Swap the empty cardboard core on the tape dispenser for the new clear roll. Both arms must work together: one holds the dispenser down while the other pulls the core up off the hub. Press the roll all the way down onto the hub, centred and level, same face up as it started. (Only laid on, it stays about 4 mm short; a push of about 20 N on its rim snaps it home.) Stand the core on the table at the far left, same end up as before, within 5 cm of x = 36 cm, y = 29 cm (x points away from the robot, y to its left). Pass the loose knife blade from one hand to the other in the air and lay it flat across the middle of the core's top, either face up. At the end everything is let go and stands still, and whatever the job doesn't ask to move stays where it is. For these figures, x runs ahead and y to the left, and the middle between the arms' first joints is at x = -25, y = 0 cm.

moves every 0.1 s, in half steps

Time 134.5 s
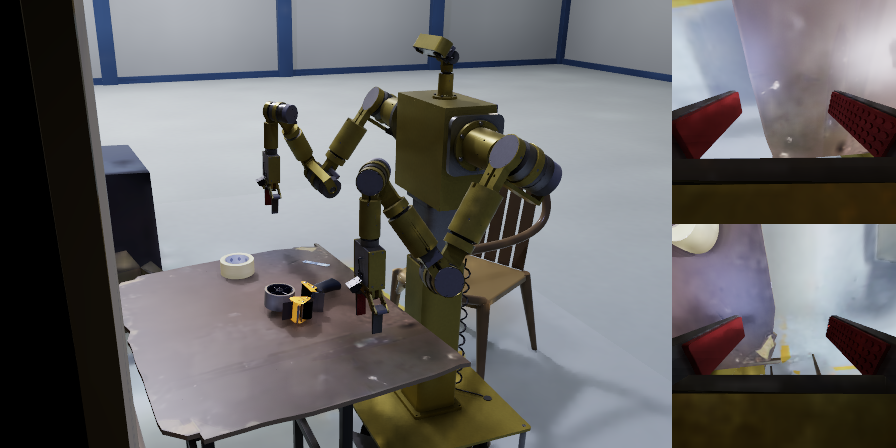C520 R445686794497600500466499594085e484658819 L519688591500600500466501594085e564659595

R507502485498498501500 L489500513501508502500
R515502469498496501500 L480504527500516503500
R530506436494492502500 L459506555499532506500
R543510407490490503500e516516468 L439508579500546507500
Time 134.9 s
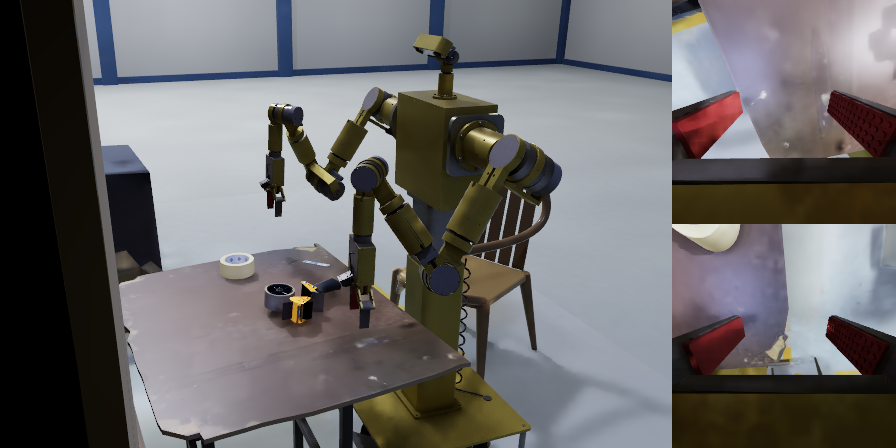C520 R449687784495600496462502593084e486660814 L512688600496600500484499599085e561658597

R551512393490486503495e518516464 L431508592500552507500e475484506
R551512393491484504495 L428508595499556508500e472478506
R553512389491486504494 L428510592499556508500
R555512388490486503500 L428512595499554508500
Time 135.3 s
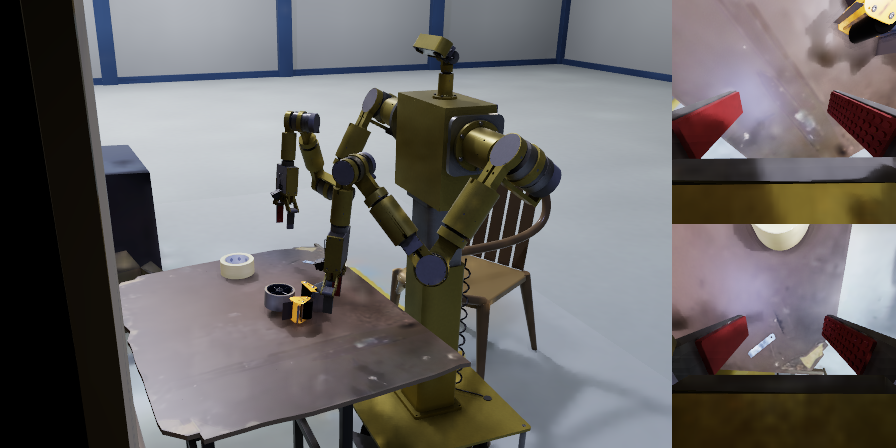C520 R460690760493599487453508588079e491664805 L495689621490599504527499596085e555653600

R553510389490486503500 L430514594499554508500
R553510389490486503500 L430516594500556510500
R553510389489486505500 L428520595500554510500
R551508391489486505500 L430522594499554508500
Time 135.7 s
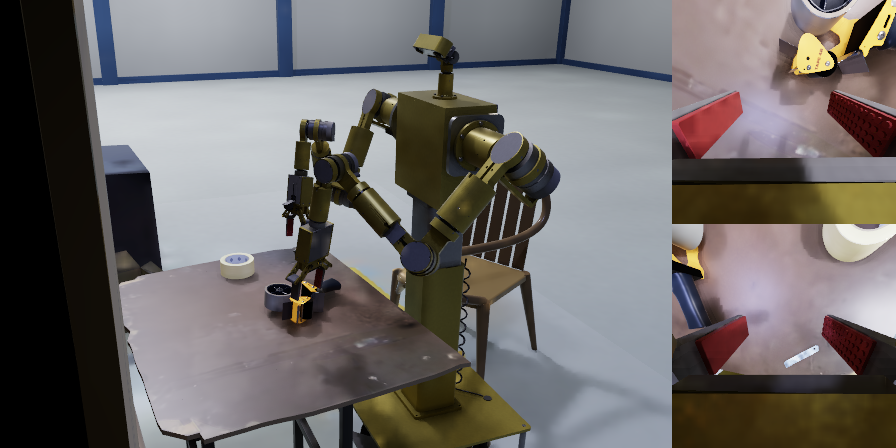C520 R470692736491597478443513581079e497666796 L478692643484598510565503576085e547648605

R552508388490486503494e503494473 L432522590499552508500
R550508389490486503494e497488475 L435522584499548508500
R548506393491484504494 L456516559499534506500
R550506392491486504500 L473512534500520503500
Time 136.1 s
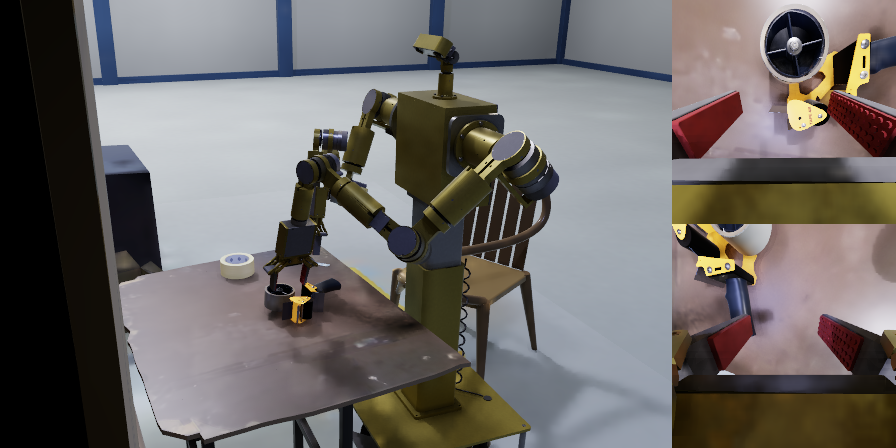C520 R481694711491595469434518573072e499665789 L466695658483597515585507552085e541642611

R548506396491488504500 L489508515500510500500e491482494
R546506400491488504500 L501506502e498488487
R532504429495492504500e496484478 L501506494
R522502459497496502500e487486489 L502506499
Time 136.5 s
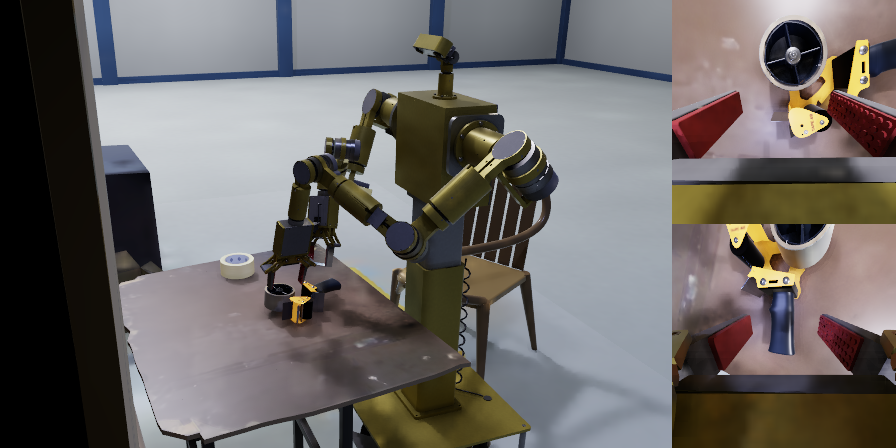C520 R489695693492592462429521567072e501663783 L465695660483597516587507550085e540639611

R507500482 L502506499
L502506499
L502504499
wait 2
R503508498504500499500 L502508506
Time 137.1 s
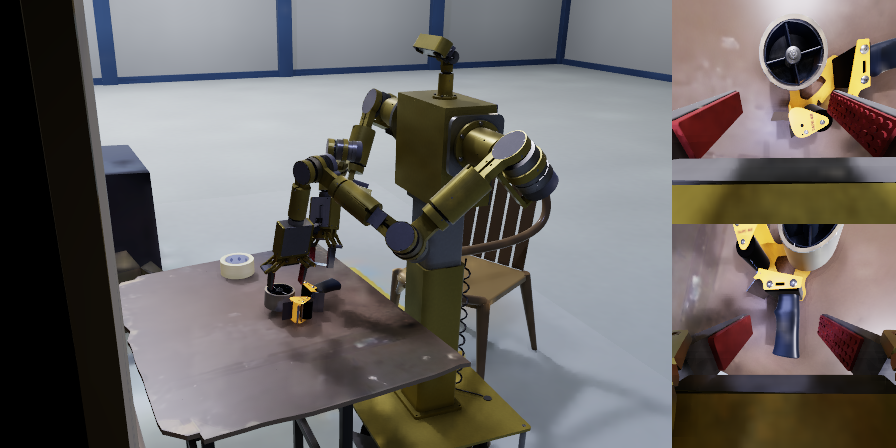C520 R489696692491592463428520567072e500662782 L465696660483597516587507550085e540640611

R506518498509500499500 L503514510
R509536499519502499493 L506528518497500500500
R512552496528502497493 L509540526
R507548492519500499495 L506542518
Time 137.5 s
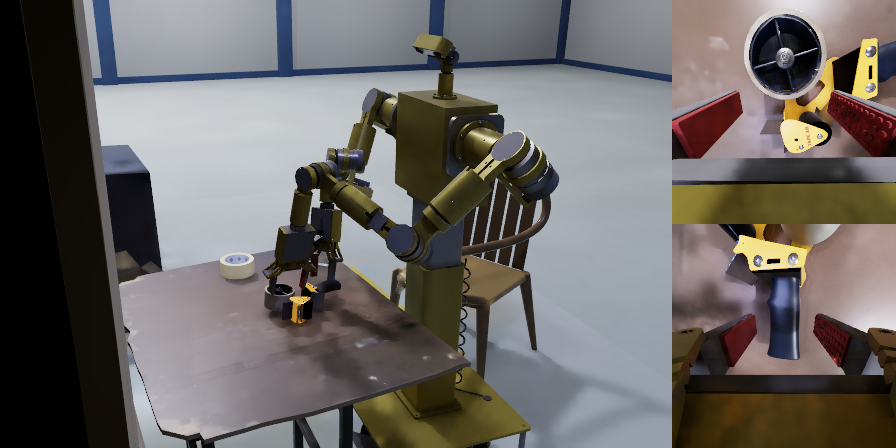C520 R491705691493597476430512570064e501659776 L466702663483597514586508550085e541642613

R501542492507500500500 L501540504
R500542493 L498538501
R499540491 L498538501
R498528497 L500528500
